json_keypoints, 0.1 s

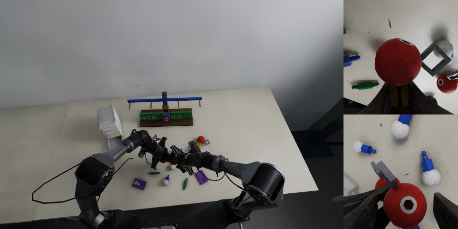R 234 -45 101, 33 48 -81, -67 -48 -56, 63. L 253 -5 86, -15 -48 -87, 91 -41 7, 19. Camera -87 -25 983, 56 -3 -83, -9 -100 -3
{"right": {"points": [194.0, -102.0, 198.4, 261.7, -24.5, 124.1, 205.9, -64.6, 77.7]}, "left": {"points": [271.1, 52.1, 189.9, 270.5, -13.2, 87.3, 234.9, 2.9, 84.8]}}

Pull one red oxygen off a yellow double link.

{"right": {"points": [193.8, -102.0, 198.2, 248.1, -34.3, 112.7, 219.5, -54.8, 88.9]}, "left": {"points": [271.1, 52.3, 189.9, 261.7, -9.2, 86.8, 243.5, -0.9, 85.5]}}
